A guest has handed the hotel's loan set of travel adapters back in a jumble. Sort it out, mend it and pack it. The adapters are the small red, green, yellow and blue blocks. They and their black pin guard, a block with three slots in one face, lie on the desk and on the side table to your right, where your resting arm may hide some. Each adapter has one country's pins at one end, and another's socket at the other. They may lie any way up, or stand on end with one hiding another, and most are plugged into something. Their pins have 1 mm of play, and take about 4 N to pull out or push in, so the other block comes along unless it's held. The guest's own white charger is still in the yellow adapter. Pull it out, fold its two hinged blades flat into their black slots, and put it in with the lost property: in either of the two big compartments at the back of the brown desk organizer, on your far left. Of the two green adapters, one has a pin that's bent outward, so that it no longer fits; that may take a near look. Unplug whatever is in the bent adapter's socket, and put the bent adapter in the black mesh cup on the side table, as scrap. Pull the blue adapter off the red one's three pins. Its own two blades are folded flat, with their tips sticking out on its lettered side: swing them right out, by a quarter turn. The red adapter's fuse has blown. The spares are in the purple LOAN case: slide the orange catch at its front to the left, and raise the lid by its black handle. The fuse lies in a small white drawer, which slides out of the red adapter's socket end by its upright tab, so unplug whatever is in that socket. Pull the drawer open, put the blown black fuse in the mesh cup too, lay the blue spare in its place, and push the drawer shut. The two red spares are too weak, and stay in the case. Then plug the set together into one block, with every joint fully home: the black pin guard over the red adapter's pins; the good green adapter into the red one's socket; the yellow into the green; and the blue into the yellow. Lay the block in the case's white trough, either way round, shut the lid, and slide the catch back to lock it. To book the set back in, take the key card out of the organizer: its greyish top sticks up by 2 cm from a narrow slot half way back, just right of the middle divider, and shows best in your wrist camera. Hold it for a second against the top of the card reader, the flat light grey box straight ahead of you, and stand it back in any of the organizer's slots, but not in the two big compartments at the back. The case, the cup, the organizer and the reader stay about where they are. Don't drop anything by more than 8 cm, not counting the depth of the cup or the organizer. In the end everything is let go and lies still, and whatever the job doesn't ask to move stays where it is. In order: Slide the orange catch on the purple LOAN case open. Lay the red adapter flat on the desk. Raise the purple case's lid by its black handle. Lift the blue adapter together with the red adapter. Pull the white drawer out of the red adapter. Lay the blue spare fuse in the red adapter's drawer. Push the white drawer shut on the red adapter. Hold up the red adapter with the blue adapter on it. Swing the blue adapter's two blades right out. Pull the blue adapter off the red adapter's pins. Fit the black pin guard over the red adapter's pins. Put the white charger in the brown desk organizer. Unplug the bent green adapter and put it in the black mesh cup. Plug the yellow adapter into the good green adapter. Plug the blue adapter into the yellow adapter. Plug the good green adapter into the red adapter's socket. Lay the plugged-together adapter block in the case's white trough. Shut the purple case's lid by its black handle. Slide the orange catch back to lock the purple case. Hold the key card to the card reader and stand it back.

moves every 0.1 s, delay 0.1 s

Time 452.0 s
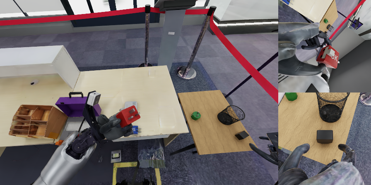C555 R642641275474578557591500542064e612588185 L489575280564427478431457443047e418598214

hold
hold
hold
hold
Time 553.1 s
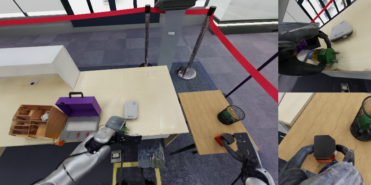C555 R611644279470571564590500543042e591599181 L472652291500600500485500401042e423596221

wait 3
R498481500 L500487500
R496463500500499501490 L500473500
R484462499503492501490 L500470500499501497490
R471471497504486501490 L500475498498502495490
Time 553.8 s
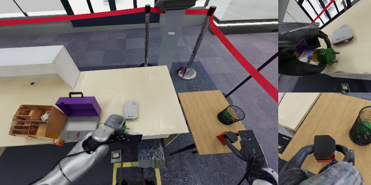C555 R607633279466570563588500547042e593597178 L473644291501600499484499401042e421596221

R467479497504485501490 L500482497496503494490
R468482498504485501490 L501487497495503493490
R474486499503488501490 L500491498496503495490
R474486499503488501490 L501490498496503494490
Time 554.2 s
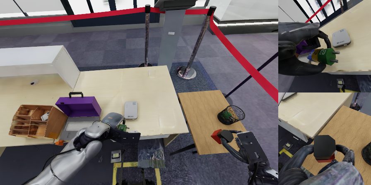C555 R595625278453566559577499563042e596595174 L474638290510599492479494402042e419595221

R470484499503487501490 L502488498495503493490
R474485499503488501490 L500489499496503494490
R474485498503488501490 L501489499496503494490
R471484498503487501490 L501489498495503494490
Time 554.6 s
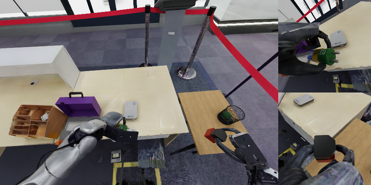C555 R585620278443563553566497575042e598593174 L475635288518597485475490404042e417595222

R474485499503488501490 L501489498495503494490
R474485500504488501490 L501489498495503494490
R470482500504487501490 L501488498495503493490
R473484500503488501490 L502489499496502494490
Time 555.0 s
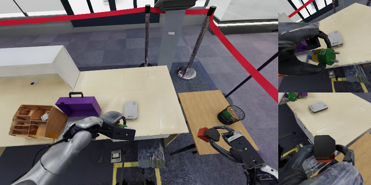C555 R571613277432559543550494586042e601593176 L476630287528593475469484406042e416594224

R474484500504488501490 L501490499496503494490
R471482500504487501490 L502488497495504493490
R474484500504488501490 L500490499496502494490
R474484500504488501490 L501490499496502494490
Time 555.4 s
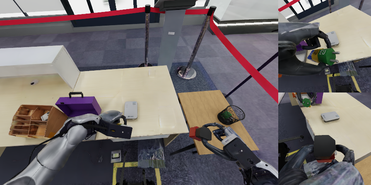C555 R561607277425556534534490593042e603593180 L477626286535588469463482409042e415593225

R470482500504487502490 L501490497494503493490
R473483500504488502490 L501490498495503494490
R474483500504488501490 L501490498496503495490
R471482500504487501490 L502489498495503493490
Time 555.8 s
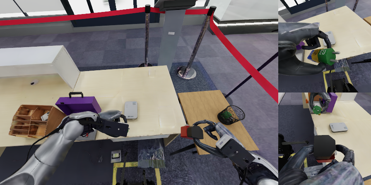C555 R549601276419554522517487598042e603594186 L478622284541582460457479412042e415592227

R474483501504488501490 L501490499495503494490
R473483501504488501490e502501523 L501491498495503494490
R470482500504487502490 L502489498495503493490
R474483500503488501490 L501490498496502494490
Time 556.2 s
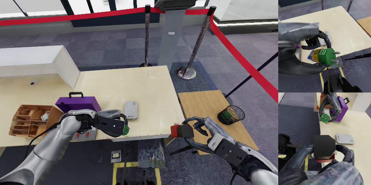C555 R539595276415552511502483598042e603595193 L478618283546575453452477415042e414591228

R474483501504488501490 L501489498496503494490
R471482501504487502490 L502489497494504493490
R473483501504489502490 L502490498495503494490
R473482500504488502490 L503489498496502494490
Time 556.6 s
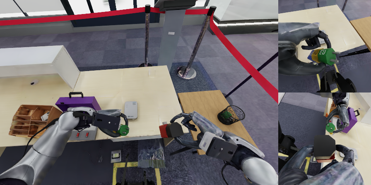C555 R526588276413550497483477596042e600596205 L479614282551566445446475420042e414589230

R470482500504486501490 L503488497495503492490
R474483501504489502490 L502490498495503493490e494493508
R473482501504489502490 L502490498495503494490e493493508
R470482499503486502490 L499489500495502494490
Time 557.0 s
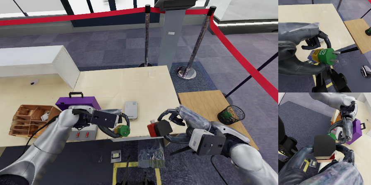C555 R517583275414549485469473591042e595596214 L481610280555557439440476424042e414588232

R473482500504488502490 L500490499496503494490
R475483501504490501490 L502491498496503495490
R477485500503490501490 L502491498496503495490
R479486500503491502490 L502491498496502495490
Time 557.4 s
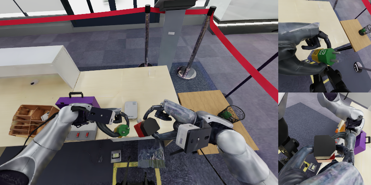C555 R506577275417549473454469583042e589595225 L481607280556549433435476428042e413586234

R483489500502493501490 L502493498497502496490e494495505
R488492500501495501490 L502495499498501497490e493494505
R491497500501496501490 L498495502499500498490
R491502500501497501490 L499495501498501497490
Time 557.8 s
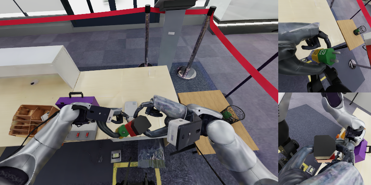C555 R499573275419548466447466578042e584593231 L482604279557543430433476430042e412584236

R492503500 L500495499498502497490
R493502500500498500490 L501495499498501497490
R494502500e499497506 L501495499498501497490
R495501500501498500490 L501496499498501498490e495495504
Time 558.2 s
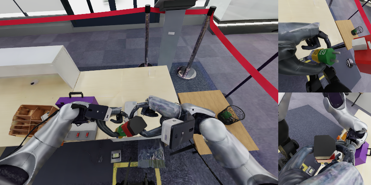C555 R496575275420548464445466576042e582593233 L482603278558538428430477432042e412584237

R496502500 L501496499499501498490e494494505
R496502501 L498497502500500499490
R496501500500499501490 L499497501
R498500500 L500498500
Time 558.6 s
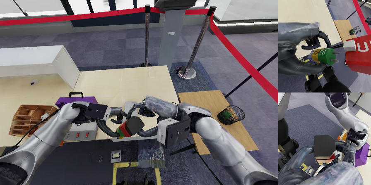C555 R495576275421549464444465575042e581592234 L482602278558536427429477433042e411583238

hold
hold
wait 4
L500498500499500500490
L501496500499500501490
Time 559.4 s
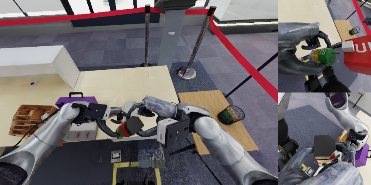C555 R495576275421548463444465575042e581592234 L482601278558535427429477433042e411583238

L502496500499499502490
L503495500
L503496499498499502490
L502496499498499502490e495496502
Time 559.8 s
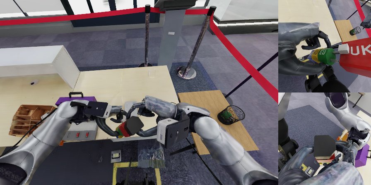C555 R495576275421548463444465575042e581592234 L483599279558536427431475432042e411582238

L502496498e493495503
L499496502
L501496501
L502496500
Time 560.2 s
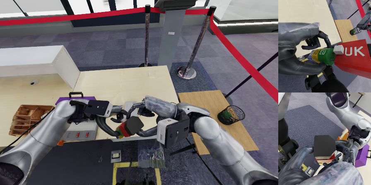C555 R495576275421548463444465575042e581592234 L484597278558536427431473433042e410582238

L502495500
L502495499
L503495499
L503495499e495495503
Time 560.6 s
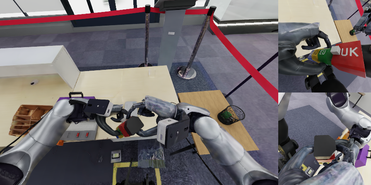C555 R495575275420548463444465575042e581592234 L484595278558536427432473432042e409581239

L503495499e495495504
L499495502
L501495500
L502494500
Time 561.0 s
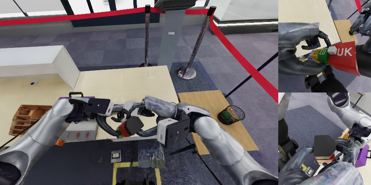C555 R495575275420548463444465575042e581592234 L485594278558536427431473432042e409580239

L503494500
L503493500
L503493499
L503493500
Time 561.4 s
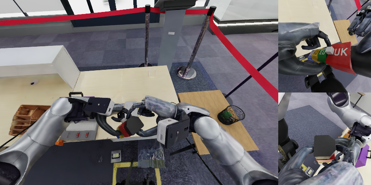C555 R495575275420548463444465575042e581592234 L486592277558536427432473432042e409580239

L503493500
L503493500
L503492499e497496503
L500500500500500500490
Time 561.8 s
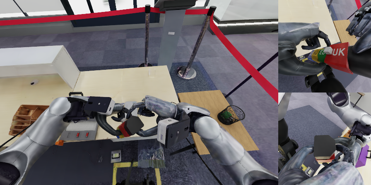C555 R495575275420548463444464575042e581592234 L486592277558536427432472432042e408580240

L500500500
hold
hold
hold
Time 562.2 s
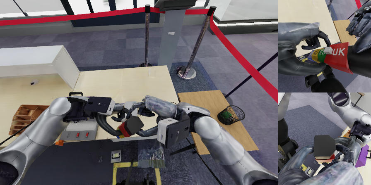C555 R495575275420548463444464575042e581592234 L486592277558537427432472432042e408579240

hold
R500501499500500499526
R500500499500500499526
R500499499500499500515
R500498500
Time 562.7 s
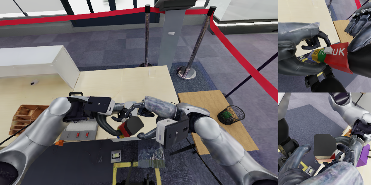C555 R495576275421549463443465575058e581592234 L486591277558536427432472432042e408579240

hold
hold
hold
R512492506
R524486511
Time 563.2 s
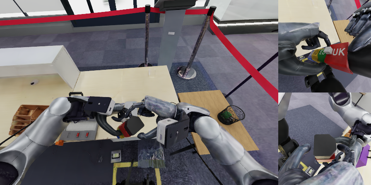C555 R496575275421548462443465574059e582592234 L486591277558536427432472432042e407579240

R525486513
R525503508501506497500 L489507503502497504490
R527517505500509494500 L478513506505495508490
R529524504499510493500 L472517507506494510490
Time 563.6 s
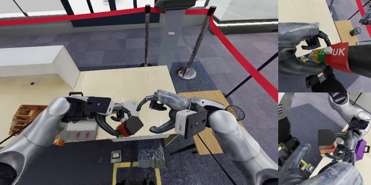C555 R507574279421552467446467578059e589590233 L483594278558542430436471429042e405579239

R529524504499510493500 L472516507506494510490
R529525503499510493500 L473516506505495509490
R529526503499510493500 L473516506505495509490
R518517502499507496500 L482510504503496506490
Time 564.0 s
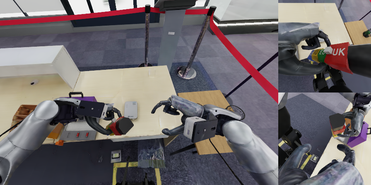C555 R518584281422559478455472585059e597591226 L472600281556555439445469422042e398579236

R518517502499507496500 L482510504503496506490
R524521503500509494500 L478514505505496508490
R529526503499510492500 L473516506506495510490
R518516501499506495500 L482510503503496506490
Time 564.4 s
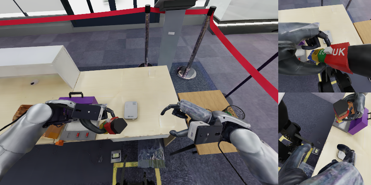C555 R526592282425565487463475590059e603591220 L465604283553565446453470417042e393578234

R518516501499506496500 L482511503503496506490
R524521503500509494500 L478514505505496508490
R529526503499511493500 L473516506506495509490
R518516501499506496500 L483510502503497506490
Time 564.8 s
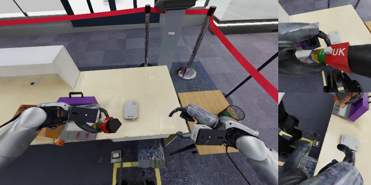C555 R535599283429570495472478594059e607590214 L456609286550574454462471412042e389578231

R518517501499506495500e511495491 L483511502503496506490
R524521503500509494500 L478514504505495508490
R528527501499510492500 L472517505505495510490
R518517501499506495500 L482511502502497506490
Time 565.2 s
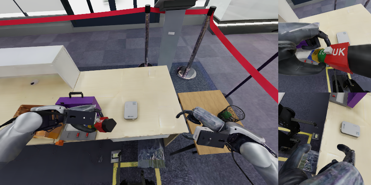C555 R542605284433574502480480596059e611588210 L450613287545580461469473409042e385577229

R518517501499506496500 L483510502503497506490
R525521503499509494500 L478513504505495508490
R529526502498510493500 L473516505505494509490
R518516501499506496500 L483511502503497506490
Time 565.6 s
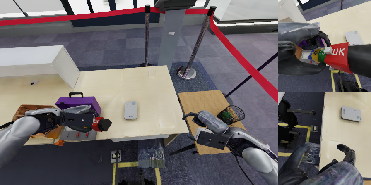C555 R552614286440580509491482598059e613588206 L441618290538588470478477405042e382577226

R507506500 L481513502504496507490
R502501500 L474517506506494510490
R502501501 L473517504504495510490
R502501501 L474516504505495509490
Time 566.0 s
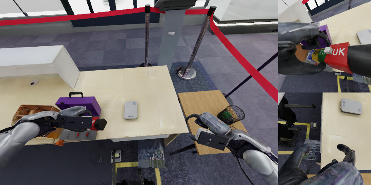C555 R553616285441580509492483598059e613587204 L432624292529593478486481403042e380577223

L470518506506494510490
L473517504504494509490
L473517504505494510490
L471518506506494511490
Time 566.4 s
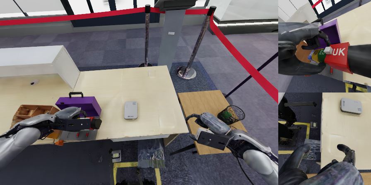C555 R554616286442581509492483598059e613587204 L423629295519597488495488401042e378577221

L473517503504495509490
L476515503504495508490
L478515504504495508490
L481514503504496507490
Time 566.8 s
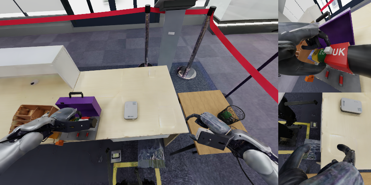C555 R554616286442581509492483598059e613587204 L412635297506600497504497400042e378578219

L486511502503497505490
L490508500501498504490
L495509499
L498510500
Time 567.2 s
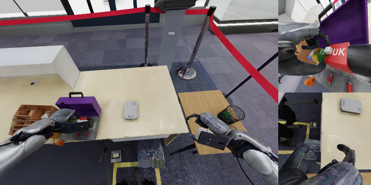C555 R554616286442581509492483598059e613587204 L408639298500600500507500400042e378579218

L499510499
L499507499
L499506499500499501490
L499506499
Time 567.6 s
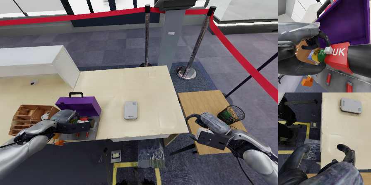C555 R554616286442581509492483598059e613587204 L407642298500600500508500400042e379579219

L499507499
L498507499
L499505499
L499503499
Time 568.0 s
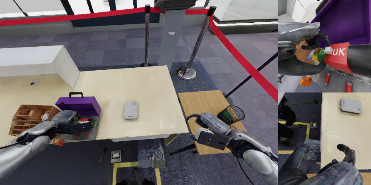C555 R554616286442581509492483598059e613587204 L407644298500600500508500400042e380580219

L500502499
L499501499
hold
L499501499
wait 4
L500502499
L500504499
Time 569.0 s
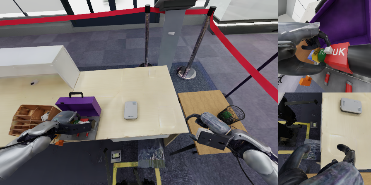C555 R554616286442581509492483598059e613587204 L407644298499600500508500400042e381580219

L500505499
L501505499499501500490
L502505499
L501505501
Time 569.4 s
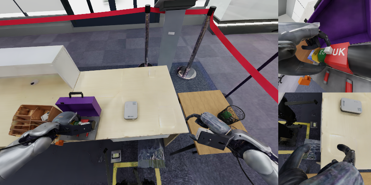C555 R554616286442581509492483598059e613587204 L407646297499600499508499400042e381581219

L502505501
L502504501
L502504501
L501505501
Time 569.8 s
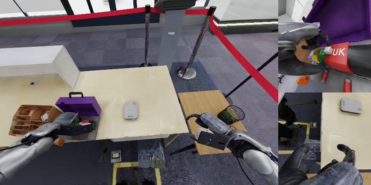C555 R554616286442581509492483598059e613587204 L407648297499600499507499400042e382581219

L501505501
L501504501
L502504500
L502505500
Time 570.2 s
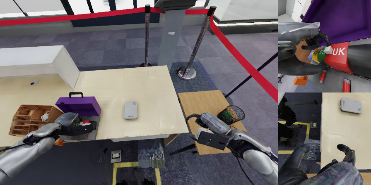C555 R554616286442581509492483598059e613587204 L407650298499600500508500400042e383582219

L502507499
L502506499
L501503500
L500500500
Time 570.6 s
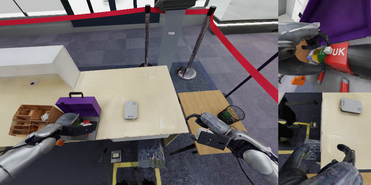C555 R554616286442581509492483598059e613587204 L407651298499600500507500400042e384583220

hold
hold
hold
L500500500500500500524
L500500500500500500524
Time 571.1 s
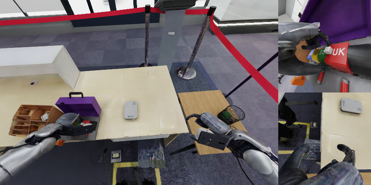C555 R554616286442581509492483598059e613587204 L407651298499600500507500400045e384582220

L500500500500500500514
hold
hold
hold
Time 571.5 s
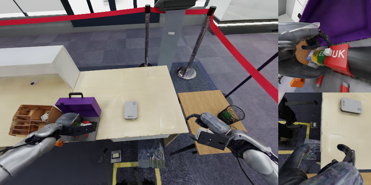C555 R554616286442581509492483598060e613587204 L407651298499600500507500400058e382581219

hold
L500481499
L500462499
L498448502503500500496
L497445501504501500500
L498444508505502500492
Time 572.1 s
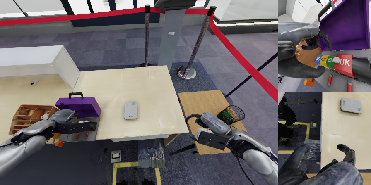C555 R554616286442581509492483598060e613587204 L408633297500600501507501400058e377577218

L497446515505502501493
L498450530506501501489
L499454541507501500492
L501466543506502499494
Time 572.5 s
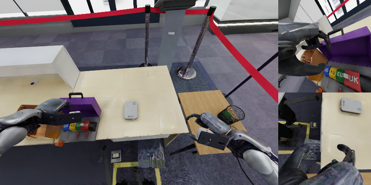C555 R554616286442581509492483598060e613587204 L407615306499600506504506400041e374571222

L501477541505502499500
L502483536504501500500
L503487525503500500500
L503491521503501499500
